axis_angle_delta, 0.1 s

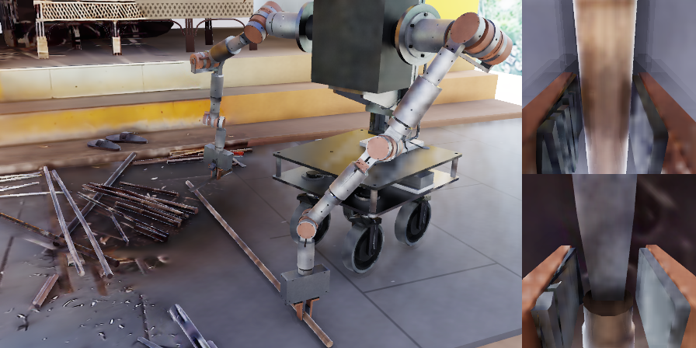R 78 -841 83, 4 -17 -98, 27 -95 18, 25. L 494 176 20, 0 0 -100, -96 30 0, 21. Base. Camera 1449 1071 947, -62 -71 -34, -75 66 0

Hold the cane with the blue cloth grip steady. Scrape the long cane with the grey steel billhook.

right position: 6.0 7.7 -1.1; rotation: 0.84 0.00 0.54 6.4; gripper: 0.0
left rotation: -0.12 -0.96 -0.24 0.1; gripper: 0.0
